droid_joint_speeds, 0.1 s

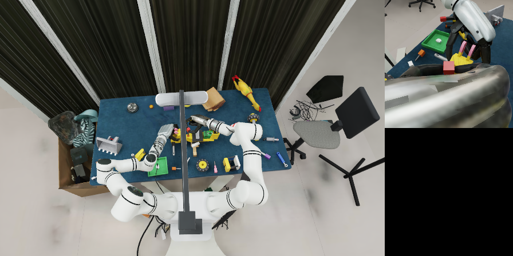R joints 84 -83 -26 -73 -67 59 60, 439 -3 167, -42 77 -48, 87 49 3, 15, tips -5 93 117, -20 109 146, -18 82 83, -33 77 73, -53 77 67. L joints -42 -98 -32 -98 25 49 47, 440 59 100, 2 -69 -72, 100 2 1, 45, tips -4 87 142, 13 128 162, 19 77 104, 39 77 99, 54 76 80. Camera -154 7 1356, 45 -3 -89, -6 -100 0

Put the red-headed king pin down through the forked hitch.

[-0.01, -0.06, 0.00, 0.10, 0.00, -0.02, 0.03, 1.00, 0.000, 0.000, 0.000, 0.000, 0.000, 0.000, 0.000, 0.000, 0.000, 0.000, 0.000, 0.000, 0.000, 0.000, 0.000, 0.00, 0.00, 0.00, 0.00, 0.00, 0.00, 0.00, 1.00, 0.000, 0.000, 0.000, 0.000, 0.000, 0.000, 0.000, 0.000, 0.000, 0.000, 0.000, 0.000, 0.000, 0.000, 0.000]
